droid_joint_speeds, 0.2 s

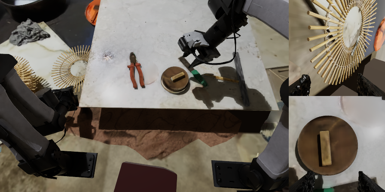R joints 15 126 111 -78 -30 -100, 378 -116 263, -18 47 -86, 92 40 3, 48. L joints 21 128 11 78 7 -83, 304 397 87, 77 15 -62, 60 12 79, 51. Camera 59 16 703, 36 5 -93, 6 -100 -3

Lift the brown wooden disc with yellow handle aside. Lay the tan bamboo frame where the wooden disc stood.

[-0.01, 0.04, 0.04, -0.05, -0.02, -0.01, 0.49, 0.00, 0.00, 0.01, -0.01, 0.00, 0.00, 0.47]
